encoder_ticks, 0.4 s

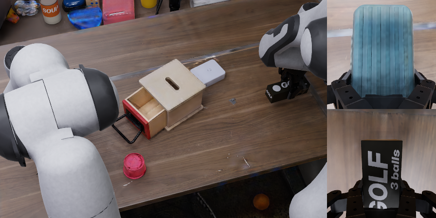R joints -6 21 -12 -130 11 150 16, 508 -421 65, 0 2 -100, -100 -5 0, 39. L joints 4 26 1 -122 -19 168 -18, 656 318 108, 37 -3 -93, -8 -100 0, 74. Camera -278 229 1212, 58 -18 -80, -29 -96 0
1983,2288,1907,571,2168,3753,2226,39,2092,2343,2060,665,1834,3965,1847,74

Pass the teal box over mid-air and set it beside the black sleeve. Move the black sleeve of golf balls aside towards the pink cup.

2055,2241,1864,494,2160,3783,2453,0,2116,2242,2024,641,1841,3849,1963,35
